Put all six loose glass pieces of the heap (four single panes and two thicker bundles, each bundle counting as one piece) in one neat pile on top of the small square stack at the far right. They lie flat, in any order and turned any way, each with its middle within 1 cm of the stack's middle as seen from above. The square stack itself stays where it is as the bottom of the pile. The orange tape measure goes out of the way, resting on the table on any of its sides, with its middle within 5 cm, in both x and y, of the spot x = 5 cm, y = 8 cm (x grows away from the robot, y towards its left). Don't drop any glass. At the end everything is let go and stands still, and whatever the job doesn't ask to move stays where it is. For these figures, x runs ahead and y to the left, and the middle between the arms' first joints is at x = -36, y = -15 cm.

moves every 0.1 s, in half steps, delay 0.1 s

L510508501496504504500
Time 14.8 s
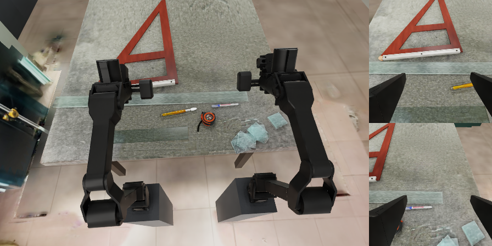C561 R568637375499562578600497503087 L450640368496565576600501505086

L520514501493510511500
L542530501485522519500
L560540502478530528500
L582556505472542534500
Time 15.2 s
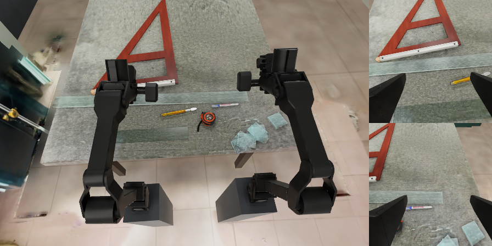C561 R568637375499562578600497503086 L456644368497570571599510494086

L594564504468550538500
L607574505464562538500
L617576504462570537500
L619580506464576534500
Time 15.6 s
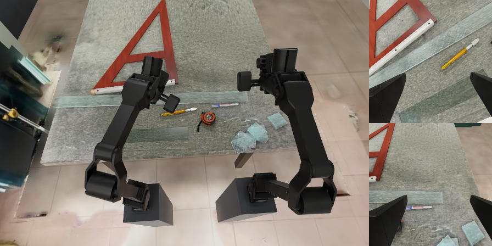C561 R568637375499562578600497503086 L476657369501585553584528453086

L625582504464580530500
L625580504466582524500
L621578504467582518500
L613572505471578510500
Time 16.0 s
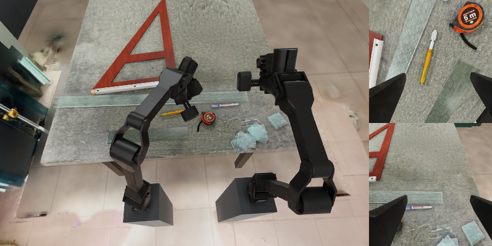C561 R568637375499562578600497503086 L501674370507596527539522411086

L605566505474574506500
L590556502478562501500
L576546501482554499500
L552532503488536499500
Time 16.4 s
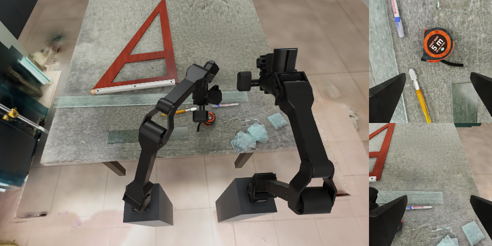C561 R568637375499562578600497503086 L520688370512599504492505400086

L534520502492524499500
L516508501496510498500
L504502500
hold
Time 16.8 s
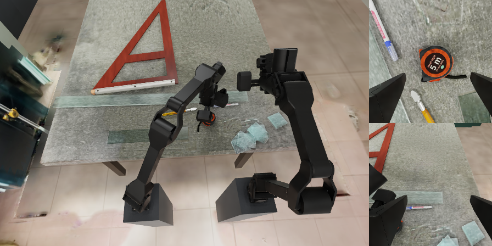C561 R568637375499562578600497503086 L526692370513599497477500403086

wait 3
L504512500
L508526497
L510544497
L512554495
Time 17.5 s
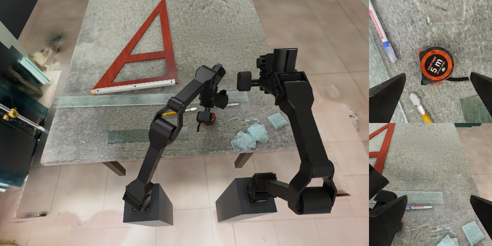C561 R568637375499562578600497503086 L527695370513599497477500403086

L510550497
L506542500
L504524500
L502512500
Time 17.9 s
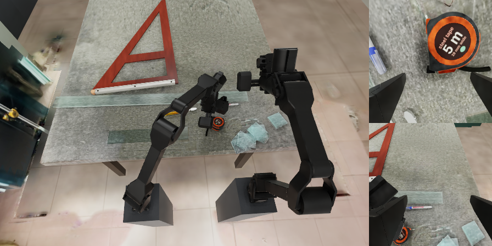C561 R568637375499562578600497503086 L528704369513599497477500403086

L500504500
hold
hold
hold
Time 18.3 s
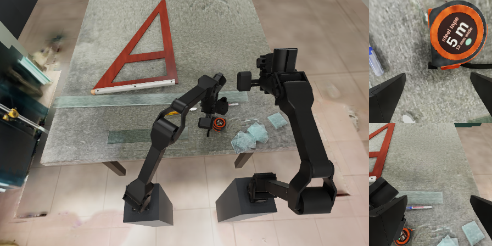C561 R568637375499562578600497503086 L528705369513599497477500403086

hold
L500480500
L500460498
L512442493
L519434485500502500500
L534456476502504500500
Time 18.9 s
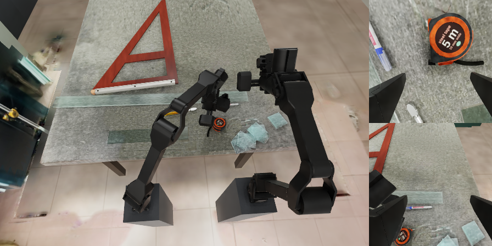C561 R568637375499562578600497503086 L530697368513599497477500403086

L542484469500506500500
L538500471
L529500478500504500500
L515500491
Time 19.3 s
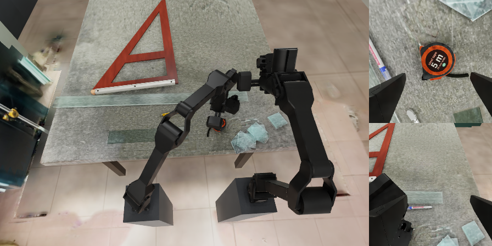C561 R568637375499562578600497503086 L537693363512599497473500404086

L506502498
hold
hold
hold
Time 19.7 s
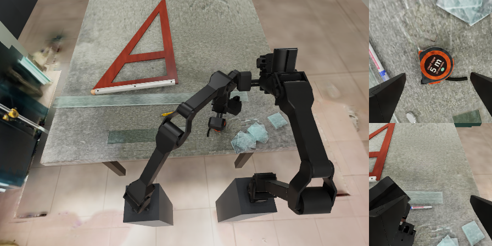C561 R568637375499562578600497503086 L539693362513599497473501404086

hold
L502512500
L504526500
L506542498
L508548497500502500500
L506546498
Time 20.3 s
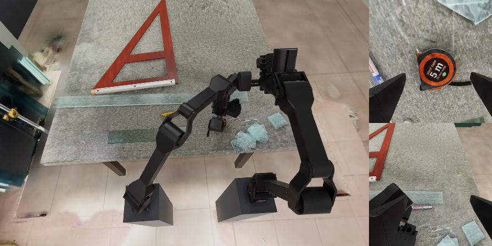C561 R568637375499562578600497503086 L539699362512599497473501404086

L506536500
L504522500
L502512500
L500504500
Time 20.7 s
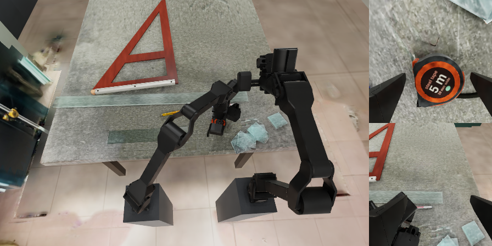C561 R568637375499562578600497503086 L540705362512599497472501404086

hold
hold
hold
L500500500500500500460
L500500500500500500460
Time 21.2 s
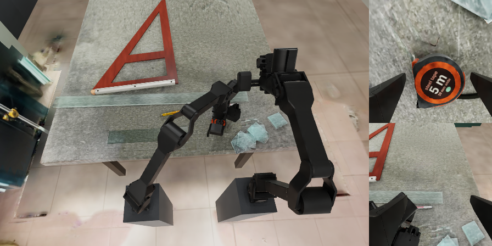C561 R568637375499562578600497503086 L540705362512599497472500404078

L500500500500500500474
L500502498498500500490
L500500498498500500491
L500500500500500500491
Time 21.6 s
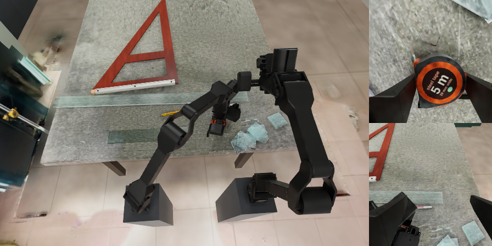C561 R568637375499562578600497503086 L540705362512599497472500404055

L500484500
L498470500
L496458500
L492454503
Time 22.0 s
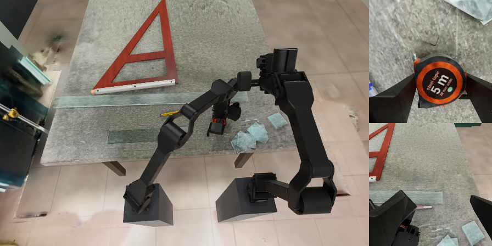C561 R568637375499562578600497503086 L540702362512599496472500404055

L468470506
L443488512
L411500516
L395502519
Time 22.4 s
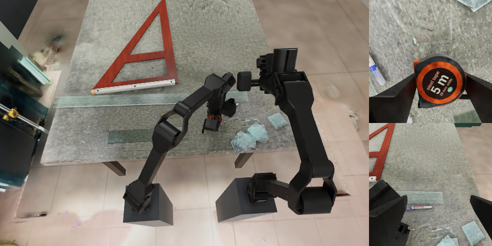C561 R568637375499562578600497503086 L532697363512599496472500404055

L375500522
L361502525
L349504528502500502490
L344506528
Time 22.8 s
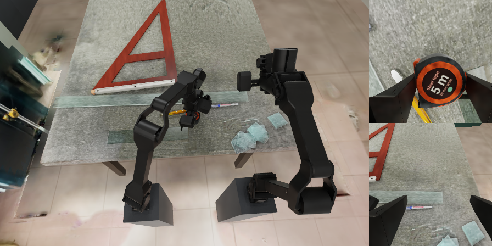C561 R568637375499562578600497503086 L506697368513599496472499404055

L343506526
L345506526
L355504525
L365504523500500502490
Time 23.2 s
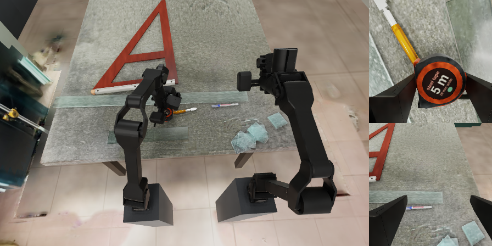C561 R568637375499562578600497503086 L475698373513599496473500404055

L387504519
L401504518
L431504515
L454502509
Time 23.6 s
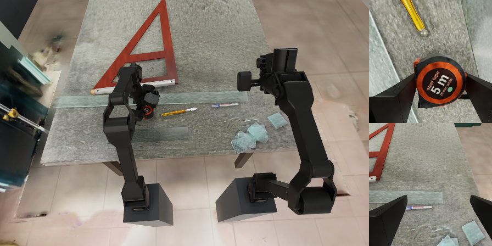C561 R568637375499562578600497503086 L453700377513599496473500404055

L482500505
L494498502
hold
hold
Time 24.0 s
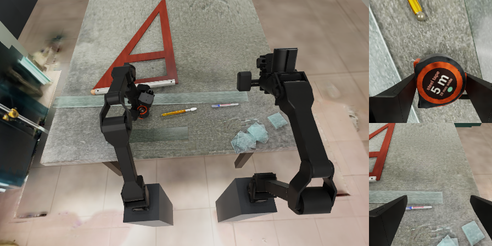C561 R568637375499562578600497503086 L449700377513599496473499404055

hold
L500508502
L498518502
L500526500
L500528500
L502518500
L502510500
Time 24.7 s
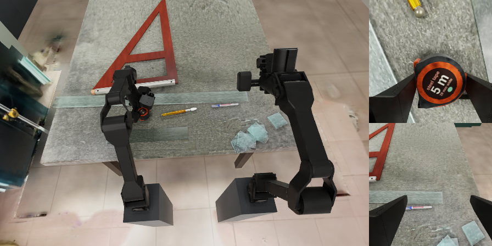C561 R568637375499562578600497503086 L449705377513599496472499404055

hold
hold
hold
hold
R504516494492496497500 L500500500500500500533
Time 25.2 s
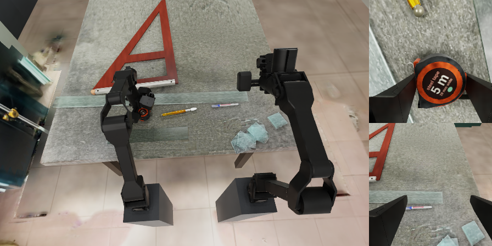C561 R568637375499562578600497503086 L449705377513599496472500404055

R509532489483494491500 L500502500500502500533
R517564479467486484500 L500486500500500500524
R524586470457478481500 L500472500
R529610460445470480500 L500448496
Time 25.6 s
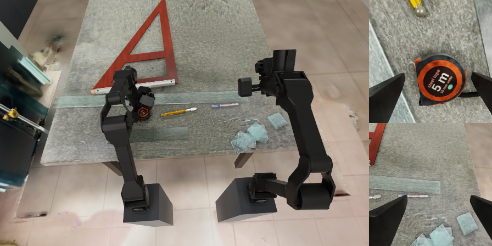C561 R571646371500574567599491511086 L449704378513599496472500404087

R533622456438464478500 L499430490
R535628454435460482500 L502414468
R535628454435460486500 L505408448
R531614456441462492500 L506414433
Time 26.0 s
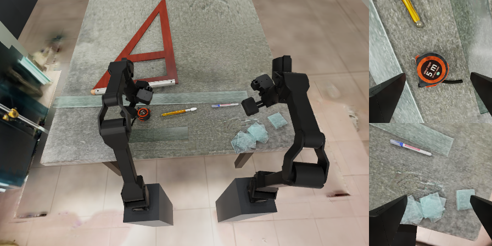C561 R577670362498596529591490540086 L449689374513599496472500404086

R527602460448464495500 L505422428
R520572473462474498500 L504442442
R515550481474484500500 L503460458
R506522494490492501500 L501484478
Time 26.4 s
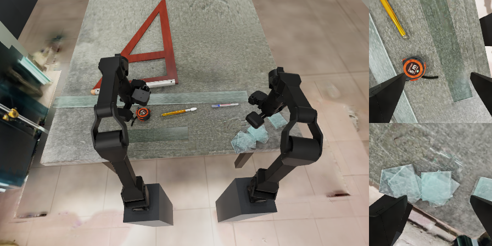C561 R582688355497600496580504560086 L450674362513599496472500404086

R504508498 L499494492
hold
hold
hold
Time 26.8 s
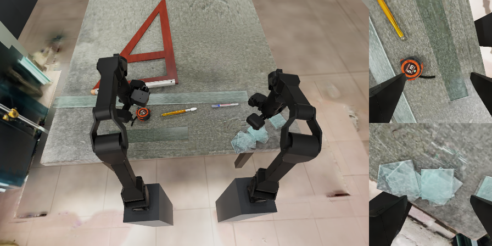C561 R583690354497600493578506562086 L450672360513599496472500404086

hold
R500510500
R500522498
R502538498500502500500
R502550498
R502552498
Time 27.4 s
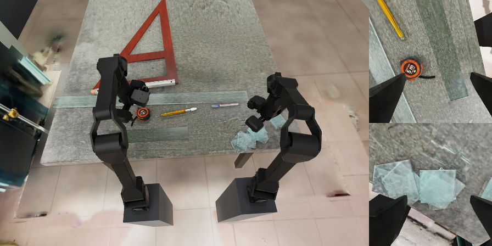C561 R583695353497600494579506562086 L450673360513599496472500404086

R500548498
R500538500
R498530500
R500516500
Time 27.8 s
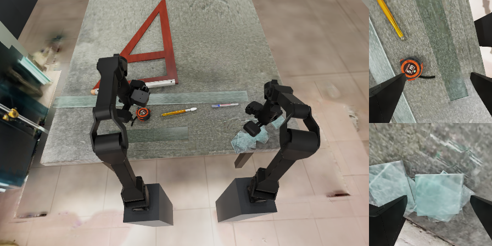C561 R583704353497600494579506561086 L450673360513599496472500404086

R500508500
hold
hold
hold
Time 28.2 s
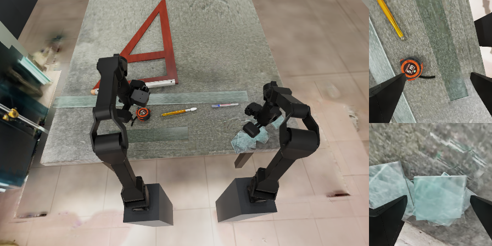C561 R583705353497600494579506562086 L450673360513599496472500404086

hold
R500500500500502502464
R500500500500502502464
R500500500500500500479
R500500500500500500490
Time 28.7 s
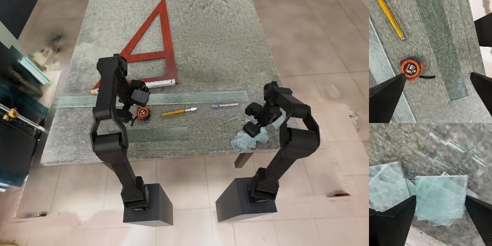C561 R583705353496600494579507561061 L450673360513599496472500404086

R500500500500500500491
R500500500500500500491
R500494500
R500486500
R502480502
R506476504
R541482521504510498490
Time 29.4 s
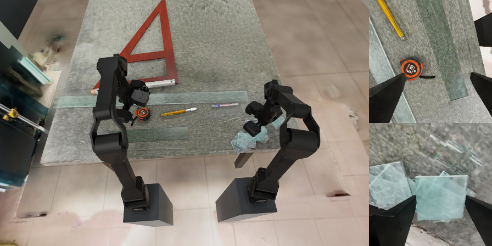C561 R583702353496600493579507561060 L450673360513599496472500404086

R575490537506520496490
R604496551506528494490
R614500557506530494490
R595502548506524496490
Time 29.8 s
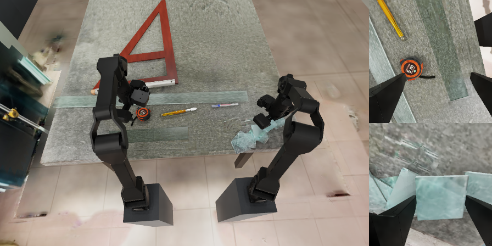C561 R598701361498600497587503549060 L450673360513599496472500404086

R572504535504518498490
R533502520502508500490
R510500505
hold
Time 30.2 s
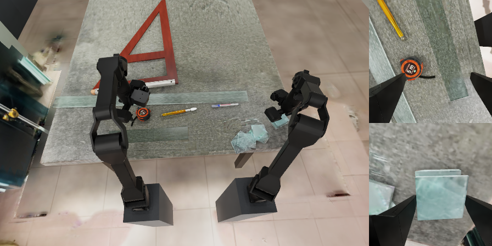C561 R611702367500600499592500540060 L450673360513599496472500404086

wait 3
R500506500
R504512502
R502516502
R500518502
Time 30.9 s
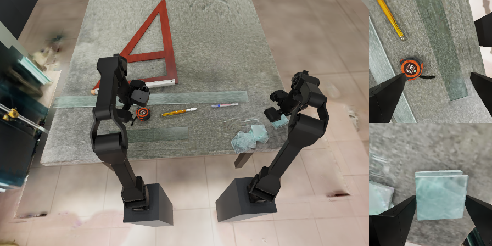C561 R611704367500600499592500540060 L450673360513599496472500404086

R500514500
R500508500
hold
hold
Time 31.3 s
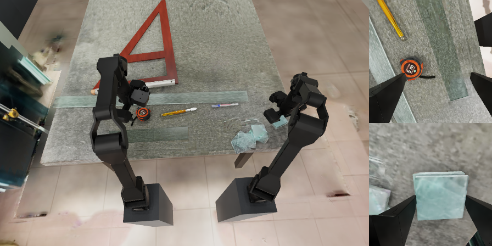C561 R611706367500600499592501540060 L450673360513599496472500404086

hold
hold
R500500500502500498514
R500500498500500500514
R500500498500500500510
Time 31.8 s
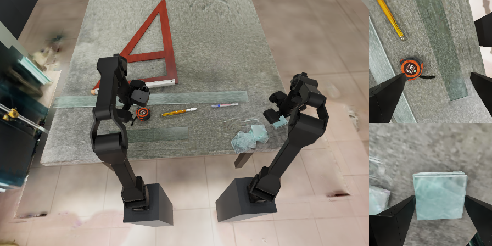C561 R611706367500600500592500540070 L450673360513599496472500404086

hold
hold
hold
hold
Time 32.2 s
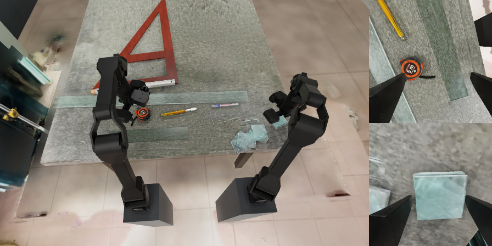C561 R611706367500600500592500540072 L450673360513599496472500404086

R500488500
R500478500
R475470486498510502500
R450466469496522502500
R416480447492536505500
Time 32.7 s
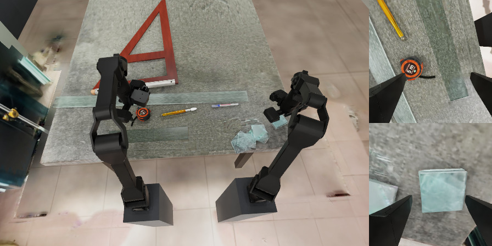C561 R608701365500600499593501536072 L450673360513599496472500404086

R395494433492544507500
R408504440492540507500
R429504455494532504500
R467500478496516502500
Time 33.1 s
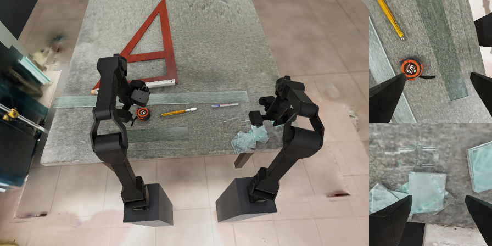C561 R590699354496600495599504509072 L450673360513599496472500404086

R489500493
hold
hold
hold
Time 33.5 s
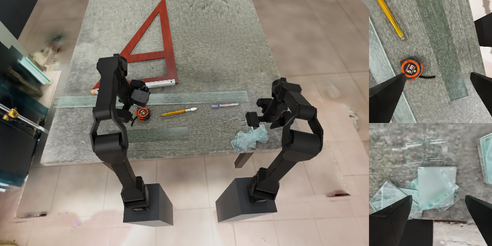C561 R587699352496600494600505505072 L450673360513599496472500404086

R500510500
R498518500
R498530498
R498534496
R498532496
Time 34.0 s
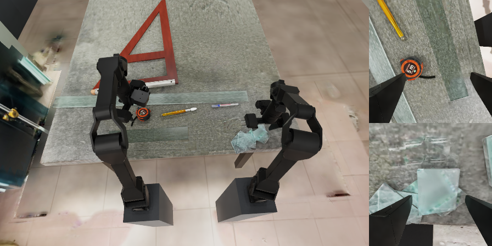C561 R587703352496600494600505505072 L450673360513599496472500404086

R500526498
R500516500
R500508500
hold
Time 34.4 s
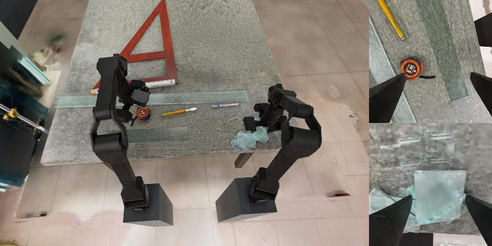C561 R587708351496600494600505505072 L450673360513599496472500404086

hold
hold
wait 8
R500500498500500498474
R498500500502500500474
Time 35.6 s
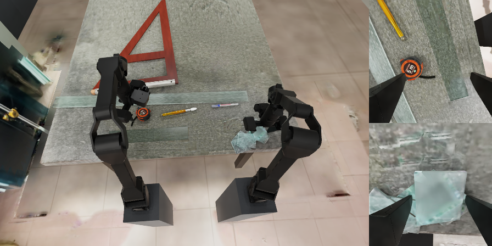C561 R587708351496600493600505505067 L450673360513599496472500404086

R500500500500500500487
R502500500500500500490
R500500502500500500490
R500500500500500500490
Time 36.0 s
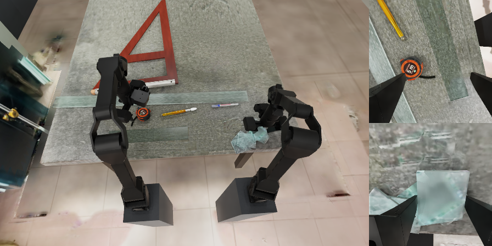C561 R587708351496600494600505505057 L450673360513599496472500404086

R500488500
R500476500
R525464518504490498490
R550460531506480498490
R586472553508464495490
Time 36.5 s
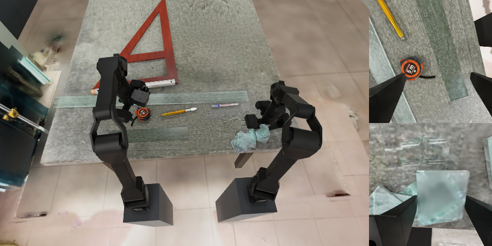C561 R589703354496600495600504509057 L450673360513599496472500404086

R607486567508454493490
R596494562508460493490
R573496547506470496490
R535500522502486498490
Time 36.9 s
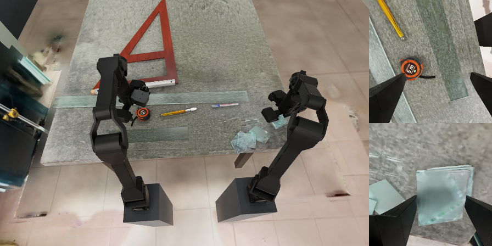C561 R608700365500600499594500535057 L450673360513599496472500404086

R511498507
hold
hold
hold
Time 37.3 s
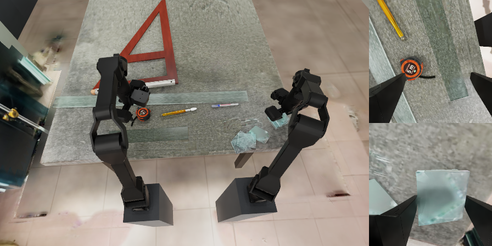C561 R611701367500600500592500539057 L450673360513599496472500404086

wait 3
R500506500
R500514500
R500518500
R500520500
